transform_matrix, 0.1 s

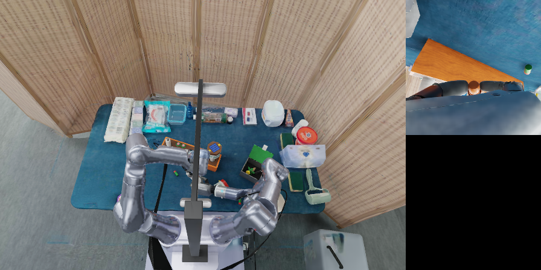R 299 -8 80, 79 8 -61, -26 94 -22, 15, tips -10 102 112, -23 124 133, -28 82 85, -45 82 78, -63 85 73. L 235 34 289, -54 4 -84, 84 2 -54, 25, tips -5 93 119, 14 120 146, 16 84 79, 34 89 74, 51 88 66. Camera -188 -7 1331, 52 -1 -85, 2 -100 3
right matrix: -0.552 -0.261 0.792 0.299 -0.330 0.941 0.080 -0.008 -0.766 -0.217 -0.605 0.080; gripper: 0.015; thumb: -0.010 0.102 0.112; index: -0.023 0.124 0.133; middle: -0.028 0.082 0.085; ring: -0.045 0.082 0.078; little: -0.063 0.085 0.073
left matrix: 0.006 0.841 -0.541 0.235 0.999 0.021 0.043 0.034 0.047 -0.540 -0.840 0.289; gripper: 0.025; thumb: -0.005 0.093 0.119; index: 0.014 0.120 0.146; middle: 0.016 0.084 0.079; ring: 0.034 0.089 0.074; little: 0.051 0.088 0.066

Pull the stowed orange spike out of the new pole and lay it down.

right matrix: -0.680 -0.202 0.705 0.304 -0.244 0.969 0.043 0.006 -0.691 -0.143 -0.708 0.072; gripper: 0.000
left matrix: 0.004 0.841 -0.540 0.235 0.999 0.021 0.040 0.034 0.045 -0.540 -0.841 0.289; gripper: 0.000
